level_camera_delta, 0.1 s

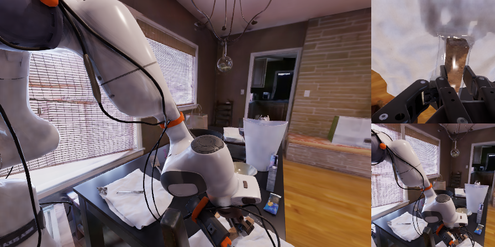R 166 423 384, 35 91 22, -52 0 85, 28. Camera 510, 0 22 98, 100 -1 0

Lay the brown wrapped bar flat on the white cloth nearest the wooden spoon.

R500520500500500500472
